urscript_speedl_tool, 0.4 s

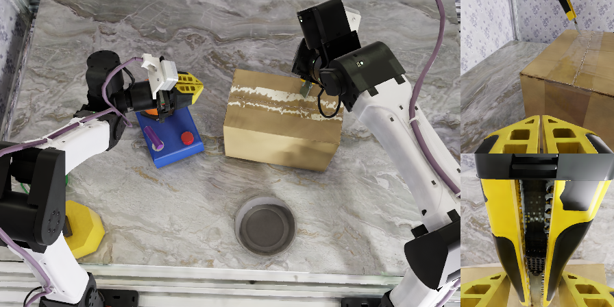R 143 689 435, 1 80 60, 95 18 -24, 35. L -84 766 427, 96 14 25, 25 0 -97, 0. Camera 935, -2 94 35, 100 2 0

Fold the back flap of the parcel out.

speedl(in_tool([0.001, 0.000, 0.000, 0.00, 0.00, 0.00]), a=5) # right
rq_move(255) # right
speedl(in_tool([0.000, 0.000, 0.000, 0.00, 0.00, 0.00]), a=5) # left
rq_move(255) # left
